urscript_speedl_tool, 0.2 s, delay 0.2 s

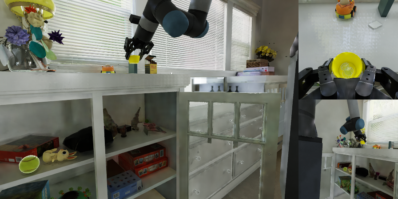R -71 -115 767, -43 68 60, 81 0 59, 55. Camera 349, 0 11 99, 100 2 0

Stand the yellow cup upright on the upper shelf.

speedl(in_tool([-0.173, 0.048, 0.187, -0.08, 0.04, 0.08]), a=5)
rq_move(210)
